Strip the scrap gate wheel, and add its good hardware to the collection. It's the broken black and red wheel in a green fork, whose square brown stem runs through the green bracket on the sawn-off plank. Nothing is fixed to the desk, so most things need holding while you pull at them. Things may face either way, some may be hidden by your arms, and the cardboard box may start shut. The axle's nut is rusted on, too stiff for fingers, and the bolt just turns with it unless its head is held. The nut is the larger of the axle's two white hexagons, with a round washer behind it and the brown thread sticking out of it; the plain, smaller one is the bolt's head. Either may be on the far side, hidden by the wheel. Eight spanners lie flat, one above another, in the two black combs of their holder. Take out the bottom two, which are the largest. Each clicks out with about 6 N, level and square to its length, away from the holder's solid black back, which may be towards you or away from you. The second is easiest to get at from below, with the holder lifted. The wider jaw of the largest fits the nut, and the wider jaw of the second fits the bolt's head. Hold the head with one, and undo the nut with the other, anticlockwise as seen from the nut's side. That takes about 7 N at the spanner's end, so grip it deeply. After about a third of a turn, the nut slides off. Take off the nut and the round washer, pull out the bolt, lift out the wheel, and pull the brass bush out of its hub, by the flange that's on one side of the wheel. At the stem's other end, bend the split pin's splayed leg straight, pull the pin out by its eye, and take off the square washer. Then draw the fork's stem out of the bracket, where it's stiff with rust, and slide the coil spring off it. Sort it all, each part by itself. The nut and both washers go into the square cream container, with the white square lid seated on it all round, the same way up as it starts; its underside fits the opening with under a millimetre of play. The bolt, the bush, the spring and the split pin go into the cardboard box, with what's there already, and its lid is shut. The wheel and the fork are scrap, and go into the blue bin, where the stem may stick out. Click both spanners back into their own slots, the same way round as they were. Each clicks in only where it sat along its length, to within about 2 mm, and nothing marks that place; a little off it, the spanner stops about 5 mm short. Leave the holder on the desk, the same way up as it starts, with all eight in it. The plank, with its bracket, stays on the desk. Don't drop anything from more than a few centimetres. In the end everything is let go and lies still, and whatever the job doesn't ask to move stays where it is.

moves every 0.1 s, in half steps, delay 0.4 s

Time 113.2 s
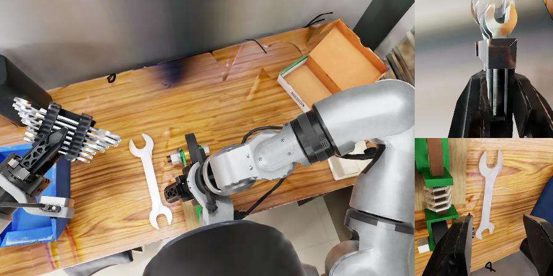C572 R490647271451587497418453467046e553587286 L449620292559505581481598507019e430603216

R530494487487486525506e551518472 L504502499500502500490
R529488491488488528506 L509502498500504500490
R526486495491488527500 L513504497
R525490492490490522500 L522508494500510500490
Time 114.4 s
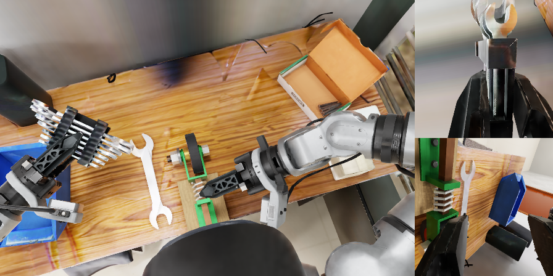C572 R503641271421556477452419467054e575591274 L455621290565505575482598509019e430604216

R518496496492494514500 L534512488498514499490
R519496497490496514500 L536512489498514499490
R519496497490496516500 L538512489498516499490
R522494496490496516500 L540516488498516499490
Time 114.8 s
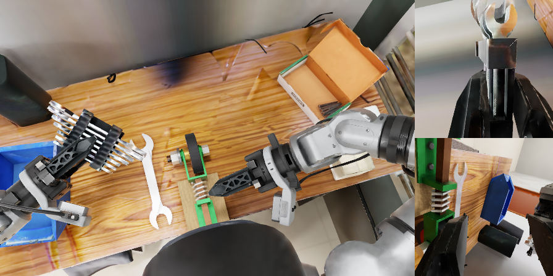C572 R506640271416547473462413469054e577591272 L460622289571504570483598511019e429606217

R524494496490494516500 L541516486498518499490
R519496497490496514500 L534516488498514499490
R519496497490496514500 L534514488498516501490
R519496497490496516500 L537516487498516501490
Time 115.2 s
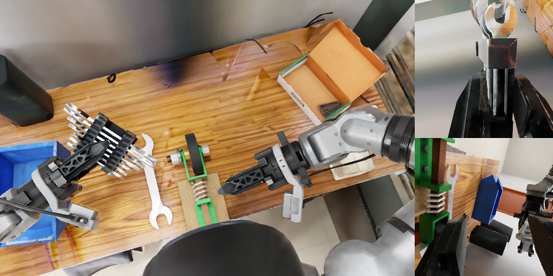C572 R509638271413537468471409471054e578592272 L465623287576504565484598513019e429607218

R522496496490494516500 L541516486498518499490
R522496496490494516500 L541518484498518499490
R519498497490496514500 L537514487498514499490
R519498497490496514500 L537514487498516501490
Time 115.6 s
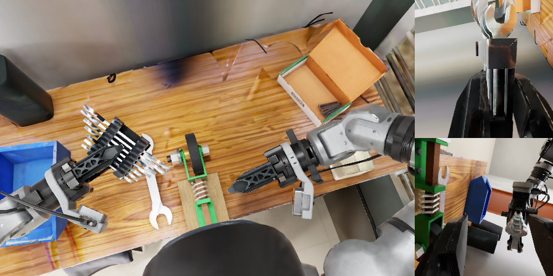C572 R512636271411528465481405474054e578593271 L470624286581504559485598514019e429609220

R518498496490496514500 L539514488498516499490
R519496497490496514500 L543514487498518499490
R519496497490496514500 L541516484498518499490
R517498498491498512500 L537514485498516499490
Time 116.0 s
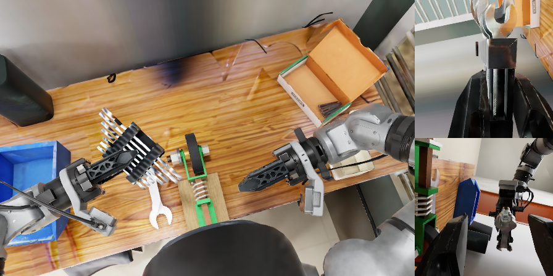C572 R515635271410517461491403477054e579594271 L475626284585504552486598515019e430612221

R511502497494498507500 L537514485498516499490
R505504497 L537514485498514501490
R503506497 L537512485498516499490
R501506496e505512497 L535512487498516499490
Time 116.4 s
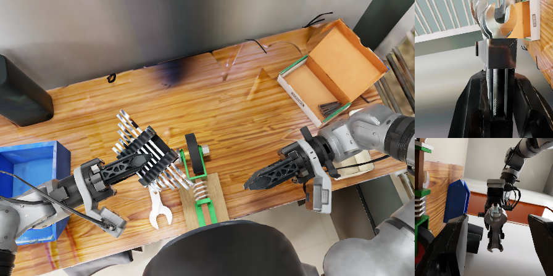C572 R518633271410508458501402480054e579596272 L481627283589504545488598516019e430614224

R501506496e505512495 L532510488498514499490
L528512489498512501490
L523510490498510501490
L526508488498510499490
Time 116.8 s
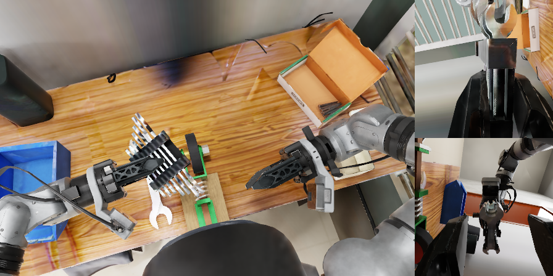C572 R519633271410506457503402481054e579596272 L485629281592504539489598517019e431616226

R501504498 L524508488498510499490
L524508488499510498490
L523508490501510498490
L522506487500510500490
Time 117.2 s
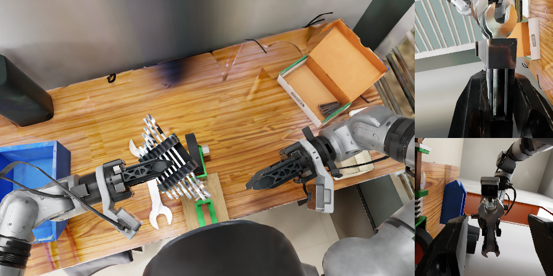C572 R518633271410505457503402481054e579597271 L488630281594505534489598517019e431617227

L522506489500510500490
L522504489498510499490
L524506488498510499490
L522508489498510499490
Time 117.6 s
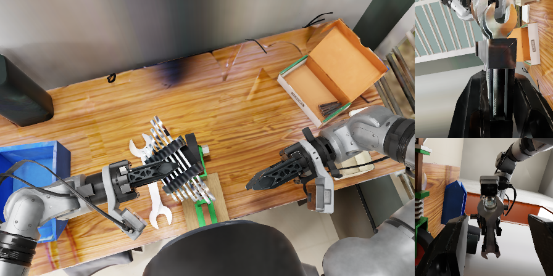C572 R519634271410505457503402482054e579598271 L490630280595505532489598517019e432619228

L522506489499510498490
L522506489499510498490
L519506491499508498490
L521506491499508498490
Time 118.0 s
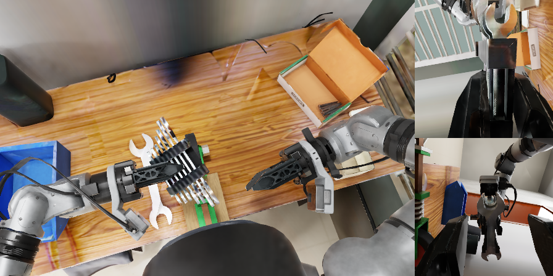C572 R519634270410505457503402482054e579598271 L492631279596505529489598518019e432619230

L519504491500508500490
L515504492500506500490
L510504492
L511504490
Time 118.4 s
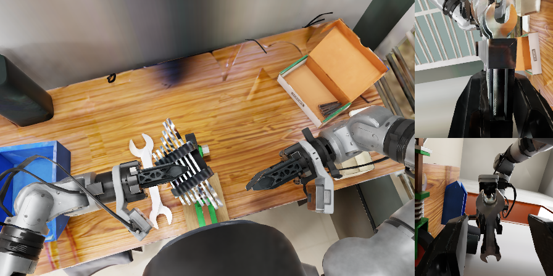C572 R519634270410505457503402482054e579598271 L494631279597505526491598518019e433620231

L511502490
L511502490
L510502492
L510502492
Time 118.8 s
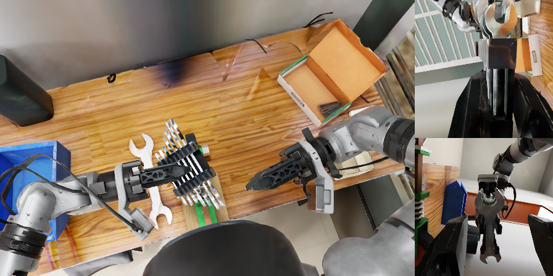C572 R519634270410505457503402482054e579598271 L495632279597505525490598518019e433620231

L510502492
L510502492
L510502492
L510502492
L508502492
L508500494
L505500495
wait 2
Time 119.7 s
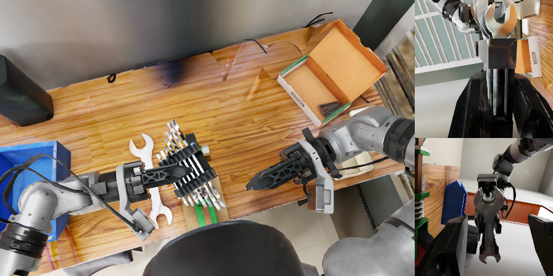C572 R519634270410505457503402482054e579598271 L495632278597505524491598518019e433621231

hold
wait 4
R491502495
R481502493
R475504491498498501500
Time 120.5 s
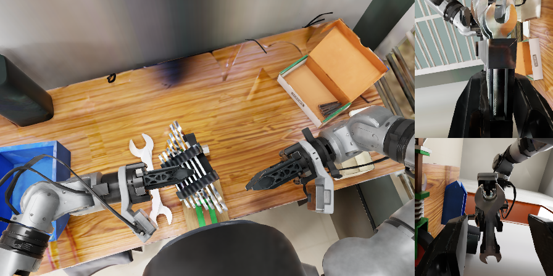C572 R519634270410505457503402482054e579598271 L496632277597504523491598518019e433621231

R476500489
R477500492
R481500493
R481500493500498500500
R483498493
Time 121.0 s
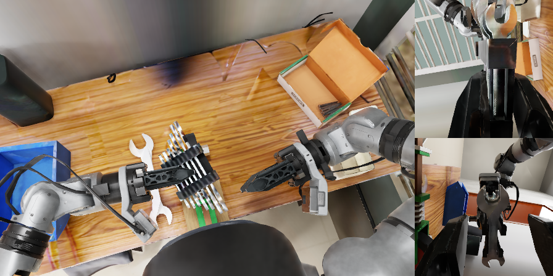C572 R516635270410505457502401483054e578599272 L496632277597505523491598518019e433621231

R483498493501496502500
R487496494
R487494494
R488494497
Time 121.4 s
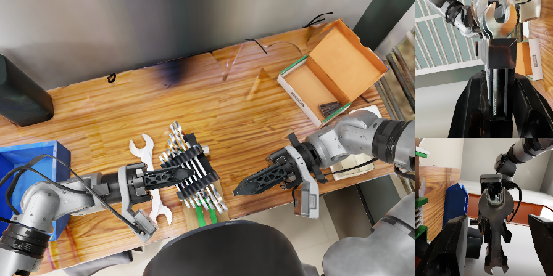C572 R513636269410506457502401484054e577600273 L496632277597505523491598518019e433621231

R485494494
R485494494
R485494494
R487494494
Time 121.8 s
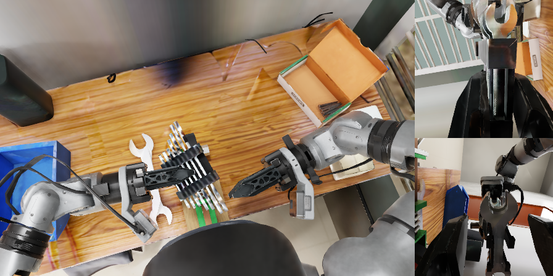C572 R511636268410505456502401484054e577601274 L496632277597505523491598518019e433621231

R487492494
R487494494
R486494492
R485494494
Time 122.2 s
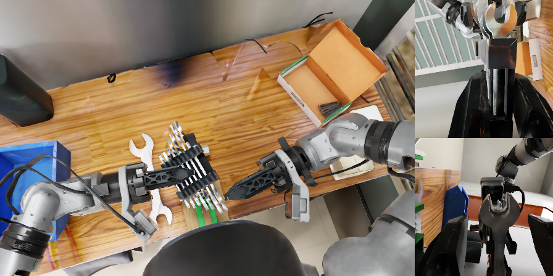C572 R509636267411505456502401484054e576601275 L496632277597505523491598518019e433621231

R489492495
R493492496
R495492497
R496494499
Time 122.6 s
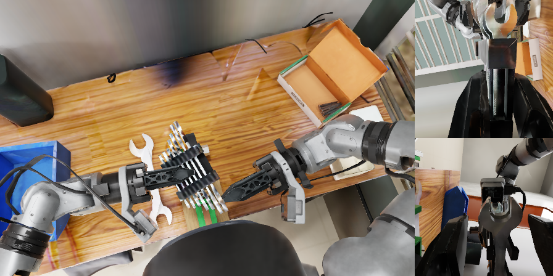C572 R508636266411505456502401484054e576602275 L496632277597505523491598518019e433621231

R498494499
R498494499
R498494499
R498494499
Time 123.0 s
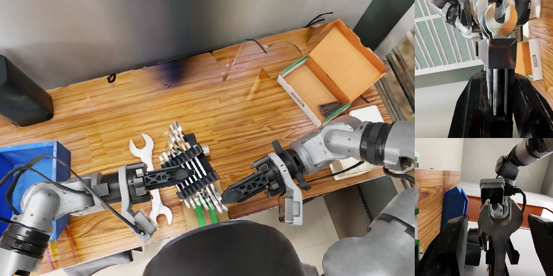C572 R507636266411505456502401484054e576602275 L496632277597505523491598518019e433621231

R498494499
R498494499
R498496499
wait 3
R500498500500500500460
R500498500500500500460
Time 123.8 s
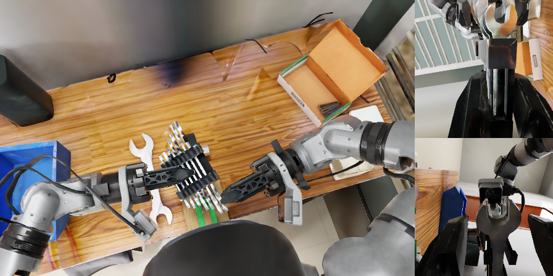C572 R507636266411505455503401484054e575602275 L496632277597505523491598518019e433621231

R501500498500500500460
R500500500500500500462
R500500500500500500462
R501500498500500500462
hold
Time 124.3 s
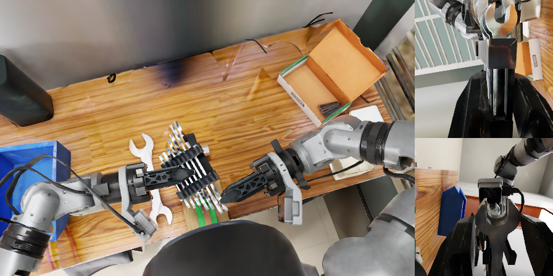C572 R507636266411505455503401484040e575602275 L496632277597505523491598518019e433621231

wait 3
R501492498 L498506501
R501486498 L497514503
R501482498 L497520503
R501480498 L495526505
R501476496 L493530504498498506490
R501476496 L493532504498498508490
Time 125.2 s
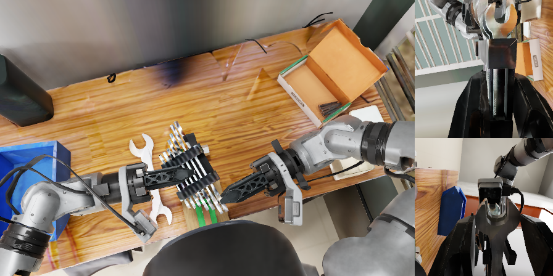C572 R507635266411505456503401483040e576601275 L496632277597503523492598518019e433621232

R500482500 L496522501
R500484500 L498520501
R500484500 L497522503
R500486500 L497522503
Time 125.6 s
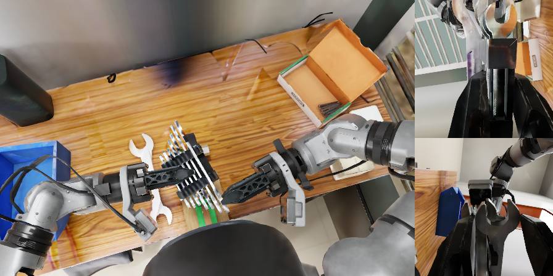C572 R507633265411505455503401483040e576600274 L496634278597503523493598519019e434623232

R500486500 L495522503
R500486500 L496520501
R500484500 L496520501
R500484500 L498520501
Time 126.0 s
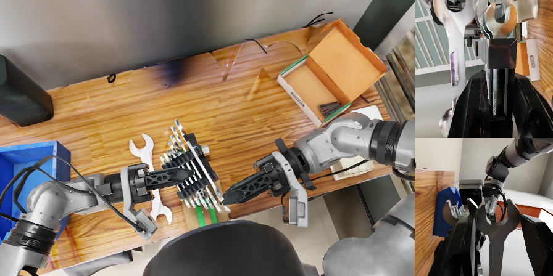C572 R507631265411505455503401483040e577598274 L496636278597503522493598519019e434624232

R500484500 L498520501
R500486500 L498522501
R499488502 L496520501
R499492502 L496516501
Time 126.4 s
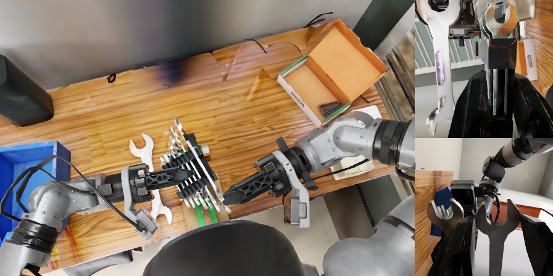C572 R507629264411505455503401483040e578597273 L496638278597503523493598519019e435624233

R499494502 L496512499
R499496502 L498510499
R499496504 L498508499
R499496504 L498508499
